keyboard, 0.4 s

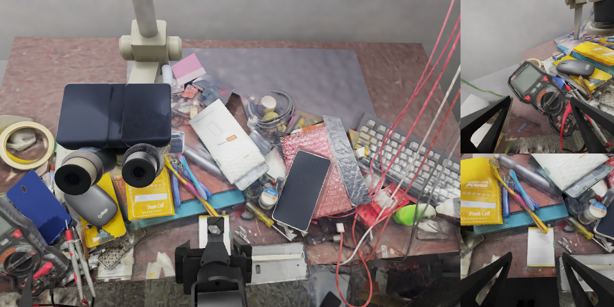R 25 568 52, -3 80 60, 100 0 6, 84. L -317 510 -4, -9 33 94, 94 33 -2, 99. Camera 634, 10 91 39, 99 -11 0

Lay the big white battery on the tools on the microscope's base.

R> d2 f8 w6
